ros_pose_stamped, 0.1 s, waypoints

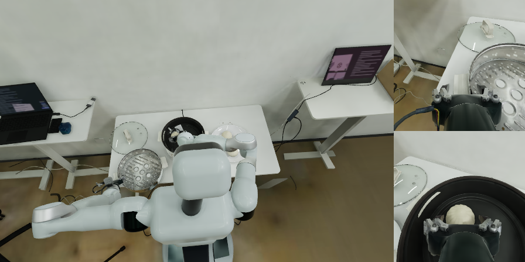R 604 69 112, 60 24 -77, 37 -93 0, 90. L 358 484 48, 67 17 -72, 25 -97 0, 72. Camera -189 -23 1461, 52 -4 -86, -9 -100 -2
right_pose: {position: {x: 0.6043, y: 0.0686, z: 0.1117}, orientation: {x: -0.923, y: -0.176, z: -0.336, w: 0.064}}
right_gripper: {position: 0.0901}
left_pose: {position: {x: 0.3581, y: 0.4842, z: 0.0480}, orientation: {x: -0.920, y: -0.114, z: -0.373, w: 0.047}}
left_gripper: {position: 0.0717}

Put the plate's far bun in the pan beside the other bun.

right_pose: {position: {x: 0.6025, y: 0.0487, z: 0.1617}, orientation: {x: -0.921, y: -0.179, z: -0.339, w: 0.066}}
right_gripper: {position: 0.0902}
left_pose: {position: {x: 0.3588, y: 0.4839, z: 0.0482}, orientation: {x: -0.921, y: -0.111, z: -0.371, w: 0.047}}
left_gripper: {position: 0.0720}
